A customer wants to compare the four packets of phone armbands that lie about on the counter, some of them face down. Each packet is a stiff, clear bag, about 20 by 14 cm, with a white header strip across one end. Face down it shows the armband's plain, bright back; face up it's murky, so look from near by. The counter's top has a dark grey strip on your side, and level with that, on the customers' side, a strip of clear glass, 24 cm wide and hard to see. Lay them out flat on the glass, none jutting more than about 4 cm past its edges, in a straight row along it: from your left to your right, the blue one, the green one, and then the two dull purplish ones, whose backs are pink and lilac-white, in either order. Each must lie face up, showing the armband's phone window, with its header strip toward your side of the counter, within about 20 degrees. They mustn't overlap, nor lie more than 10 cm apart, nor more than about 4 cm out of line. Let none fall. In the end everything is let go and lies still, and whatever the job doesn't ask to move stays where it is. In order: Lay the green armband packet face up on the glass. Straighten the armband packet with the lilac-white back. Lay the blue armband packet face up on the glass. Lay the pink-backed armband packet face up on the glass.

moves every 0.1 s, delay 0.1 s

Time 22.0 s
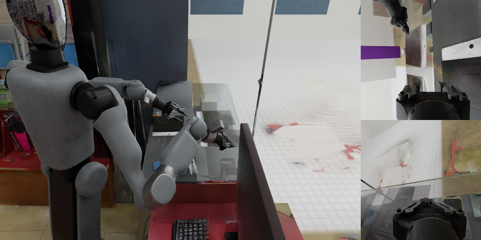C529 R570698538569557544517547413000e480670422 L510689584588548498452588503041e356643598

R501494503
R500488498
R500474496
R500467494
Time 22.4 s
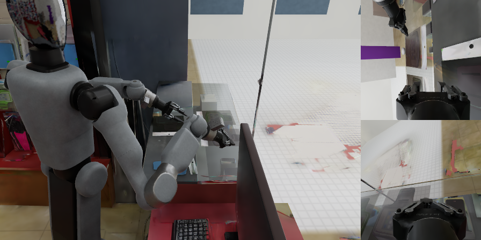C529 R570695538569558544517547413000e481670423 L510689584588548498452588503041e356643598

R501476497
R501490500
hold
hold
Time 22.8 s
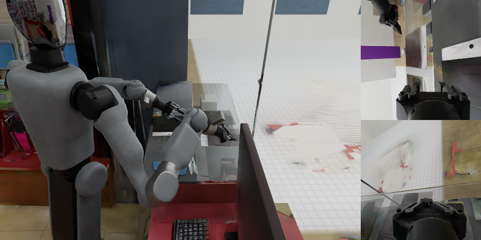C529 R570689537569557544517547413000e483668422 L510689584588548498452588503041e356643597

R499494500 L503509503
R497488498 L505518505
R489482497504496498514 L501522504
R482480496507493497506 L499519502
R469483493511488498507 L496510501
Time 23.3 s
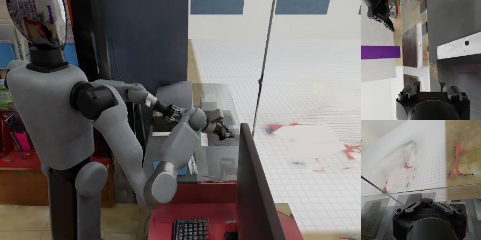C529 R567683537568555549521550416004e480668419 L512695585588548498453588503041e357645597

R461481493516484498500 L493506501
R452488488520482501512 L484503502
R447494486523481503510 L477503501500499500500
R446500481523482508516 L471503501e472506499
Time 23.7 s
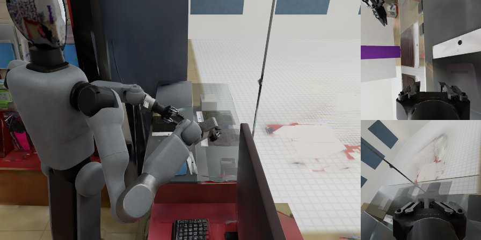C529 R549674536552536577541569440013e462664403 L508696586588547498453588503041e353646597

R447503478522483511511e461470465 L469503499500499501500e470506498
R451503477520487513514e474465468 L470503499
R452508476516488515509 L473503498
R460506480513490514511 L480504499499499501500
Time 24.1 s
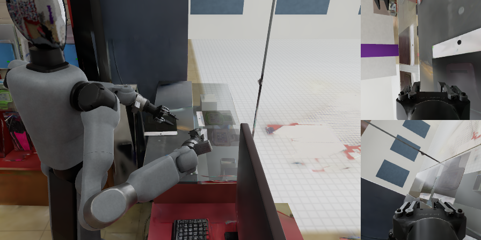C529 R525671530527512596539589478029e446655390 L497696587588547500453588502041e342647597

R469506483510493513507e497474484 L487504499
R478504489507495509506e509471484 L493498498
R483507492503496506500 L496491499
R492504495501498503500 L497486499
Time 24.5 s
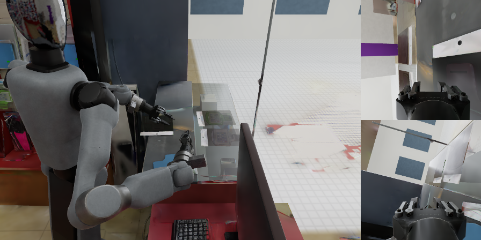C529 R513671524515502599527596494039e444646385 L493696587588548500452588501041e338646597

R498503497e515480492 L497482500
R500502499e520477492 L481486500500496498500
R498504500 L466488500500493496500e462505492
R499503499 L452495496500492495500e447508485
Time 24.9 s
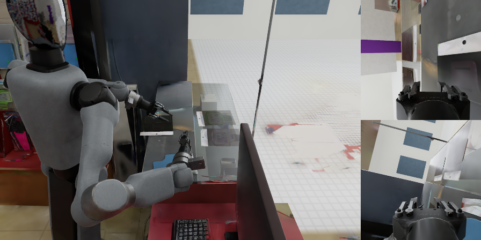C529 R512672523514501599525597495039e448641383 L490690588589546503454589500041e335645597

Re510489497 L447496494500491493500
Re514485496 L444499494500490493500
R499502500 L444499493500490493500
L450502490501492491500
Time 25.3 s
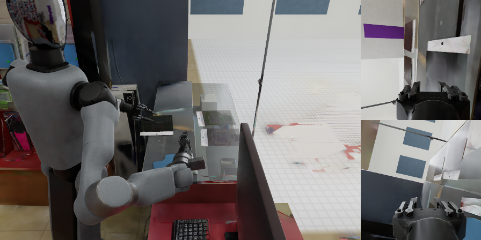C529 R512672523514501599525597495039e451638382 L466690589591537518463593494041e309646589

L455505488502493489500e454497470
Re510489498 L466510488501495491500e467501474
Re511488498 L476508492501497493500
L488502497501498496500
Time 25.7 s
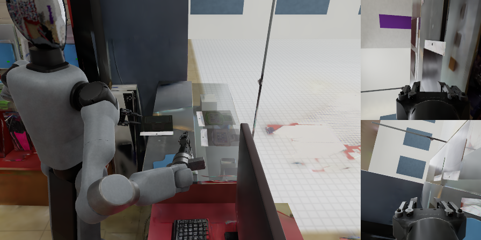C529 R512672523514501599525597495039e452636381 L450691586593523528478597493041e293644580

L495504499
hold
hold
hold
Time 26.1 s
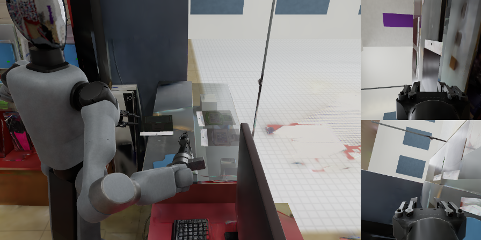C529 R512672523514501599525597495039e453635381 L448692586593521529480598494041e291644578

hold
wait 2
L502505499501500495500
L505511499502501490500
L508525501503501488500
